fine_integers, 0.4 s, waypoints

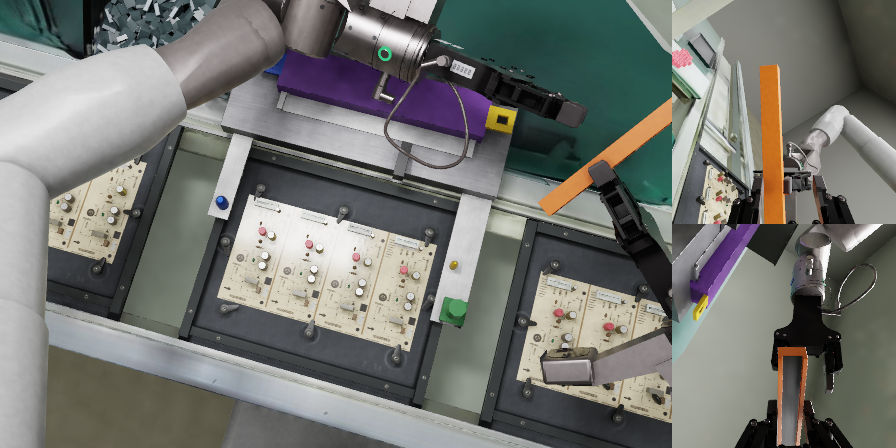R 392 -123 171, 72 69 6, -37 31 88, 22. L 431 -75 197, -21 -97 14, -44 22 87, 46. Camera 141 45 854, 20 8 -98, 27 -96 -2
39218,-12299,17129,2601,16792,14336,2187,43078,-7546,19692,13466,-5036,2360,4640

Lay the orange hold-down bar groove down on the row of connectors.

38647,-11610,18016,2606,15585,14968,0,43080,-7547,19694,13459,-5033,2363,4592
